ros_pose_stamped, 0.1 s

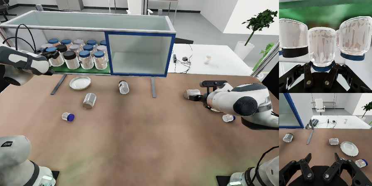R 405 -329 260, 75 -1 -66, 3 -100 4, 88. L 687 623 384, 100 -7 -1, 7 100 0, 70. Camera -144 34 822, 71 -1 -71, 2 -100 3
right_pose: {position: {x: 0.4046, y: -0.3293, z: 0.2601}, orientation: {x: 0.912, y: 0.019, z: 0.410, w: 0.012}}
right_gripper: {position: 0.0878}
left_pose: {position: {x: 0.6872, y: 0.6229, z: 0.3841}, orientation: {x: 0.025, y: 0.711, z: -0.025, w: 0.702}}
left_gripper: {position: 0.0699}

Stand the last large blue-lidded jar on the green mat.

left_pose: {position: {x: 0.6969, y: 0.6226, z: 0.3743}, orientation: {x: 0.025, y: 0.692, z: -0.030, w: 0.721}}
left_gripper: {position: 0.0598}
